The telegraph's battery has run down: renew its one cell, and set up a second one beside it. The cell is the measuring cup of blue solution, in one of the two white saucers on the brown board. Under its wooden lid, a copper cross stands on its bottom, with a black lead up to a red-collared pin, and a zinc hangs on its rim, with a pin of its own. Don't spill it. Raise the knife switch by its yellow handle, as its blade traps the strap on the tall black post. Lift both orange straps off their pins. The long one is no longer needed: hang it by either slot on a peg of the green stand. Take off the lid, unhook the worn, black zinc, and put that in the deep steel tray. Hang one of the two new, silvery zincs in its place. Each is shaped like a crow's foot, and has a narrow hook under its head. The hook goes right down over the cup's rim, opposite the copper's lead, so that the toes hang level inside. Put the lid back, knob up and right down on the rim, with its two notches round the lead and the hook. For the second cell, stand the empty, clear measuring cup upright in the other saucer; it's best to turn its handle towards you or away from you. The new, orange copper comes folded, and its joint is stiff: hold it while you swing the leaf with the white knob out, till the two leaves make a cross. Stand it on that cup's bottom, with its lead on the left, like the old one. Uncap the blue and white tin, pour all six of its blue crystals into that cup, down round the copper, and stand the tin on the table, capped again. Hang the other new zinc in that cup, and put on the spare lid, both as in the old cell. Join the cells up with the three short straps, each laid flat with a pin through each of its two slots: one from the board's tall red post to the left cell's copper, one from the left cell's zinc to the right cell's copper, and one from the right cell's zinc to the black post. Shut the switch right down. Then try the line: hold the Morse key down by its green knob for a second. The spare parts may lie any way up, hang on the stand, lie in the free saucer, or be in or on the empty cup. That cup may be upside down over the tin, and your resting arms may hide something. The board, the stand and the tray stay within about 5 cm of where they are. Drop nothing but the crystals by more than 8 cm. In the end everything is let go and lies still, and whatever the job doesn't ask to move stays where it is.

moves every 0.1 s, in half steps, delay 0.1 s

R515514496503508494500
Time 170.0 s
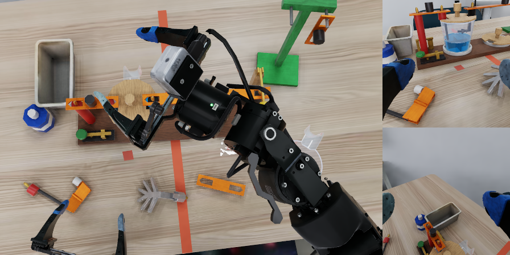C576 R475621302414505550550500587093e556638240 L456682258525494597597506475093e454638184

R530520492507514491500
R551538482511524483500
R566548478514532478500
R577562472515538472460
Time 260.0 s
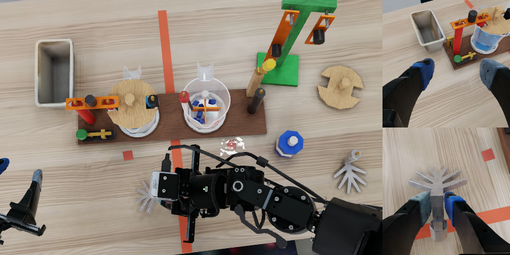C576 R484687264428569502512510599012e565634241 L432659273530540587594500467050e413601192

R491486505456534507490
R487486504454536509490
R489488506454536509490
R491490507454536509490
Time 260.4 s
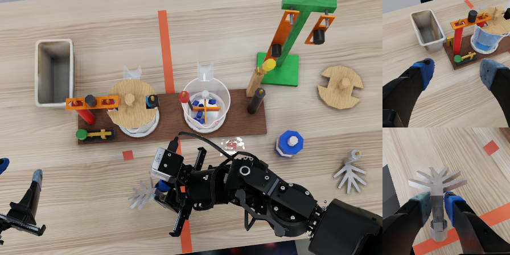C576 R482684265424565498534542584012e564636239 L432659273530540587594500467050e413602191

R491490507454538507490 L516508490508502499500
R489490504452538507490 L529514480516504499500
R489488504452536509490 L551528461525504496500
R489488504454536509490 L566532454535504493500
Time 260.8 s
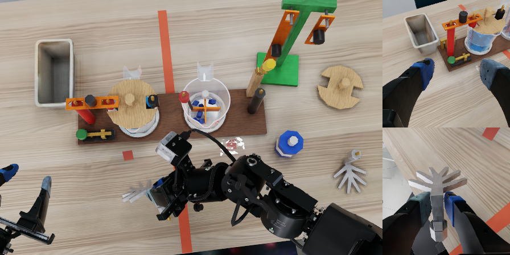C576 R480682266421561496550569553012e562638236 L438661269534529589593505463050e417608188

R491490505454536507490 L584544440542506490492
R489490504454536507490 L593548438546506491492
R489490504454536507490e466520458 L593550438544506491495
R489488504452536509490e459522451 L590546441544506491500
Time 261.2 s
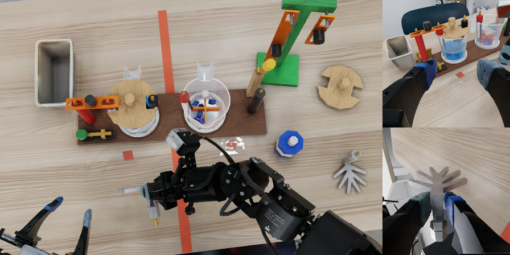C576 R479681267418557497556581519012e559640232 L454668257541502591590512459043e428621183

R489486506452540511490 L576540457535504493500
R491488509454540509490 L565534472527504496500
R491490505456536507490 L544514501519502497500
R491488505458534508490e452510458 L531504523508500499500
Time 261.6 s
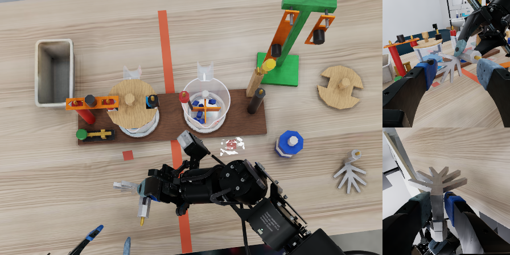C576 R477681267415553500551581470012e551643224 L469676248544479587589517459043e441634185

R493488507467528507490e448508459 L515496521
R491484507472526510490 L507498509
R497490508487514506490 L504498503
R499494504498506502490
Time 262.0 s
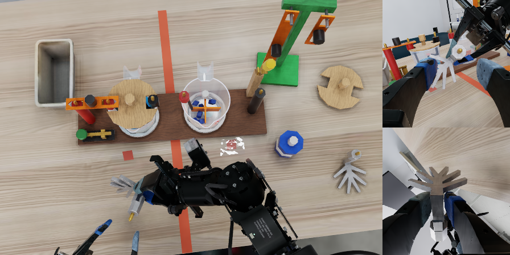C576 R476680267414551503543574448012e545644219 L470675251544477587590518459043e443636187

R501496506
R501494504
R501496504
R501496506
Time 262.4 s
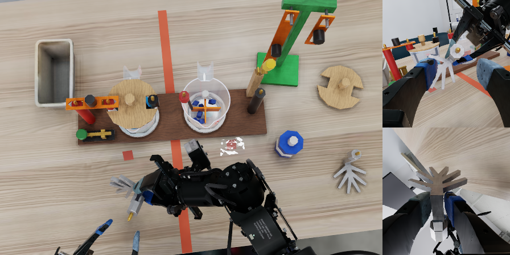C576 R476679267414551503542574447012e545644218 L471675251544477587589518459043e443636187

R501498504
hold
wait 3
L506500515
L513500530500502500500
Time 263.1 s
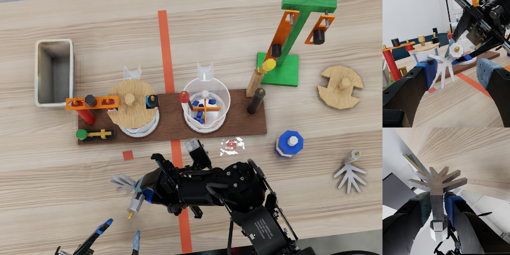C576 R476679268414551504541574447012e544644218 L471675252545478587589519459043e443636188

L518494537
Re475500490 L518490537
Re472500487 L516490529
R496496499 L513492520
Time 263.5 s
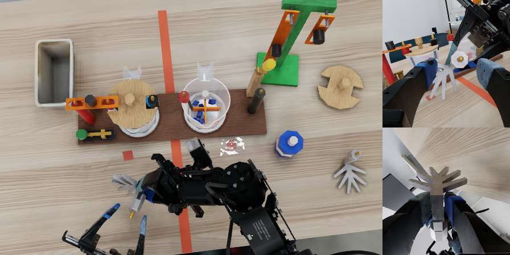C576 R476679268414551505541574447012e543644217 L474674259545477586589519459043e444638190

L508496511
L505496507
L504498503498502500460
L502500500498502500460
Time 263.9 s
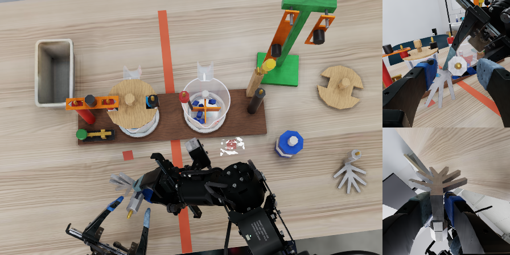C576 R476679268414551505541574447012e542644217 L475674260545477586589519459035e444638191

L500500498500500498473
L500502498500500498483
L500502498500500500482
L500502500498500500482
